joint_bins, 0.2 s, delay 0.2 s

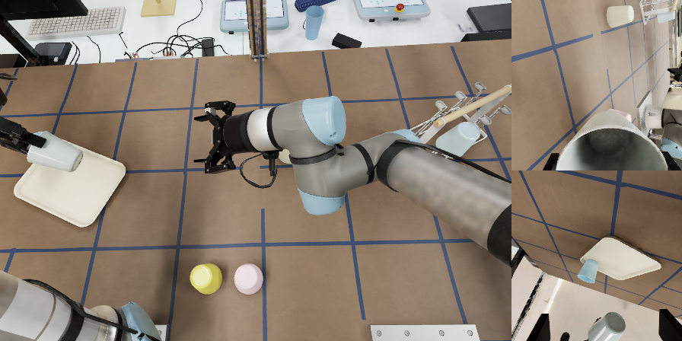R joints 109 -72 112 -173 -44 117, 501 132 267, 23 82 -52, -93 3 -36, 88. L joints -48 -116 -76 -132 63 72, 493 472 267, -22 -83 -52, -13 -50 86, 77. Camera 181 -22 795, 42 4 -91, -2 -100 -5

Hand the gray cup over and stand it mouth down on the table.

140 144 115 81 123 163 255 123 128 122 103 119 145 108
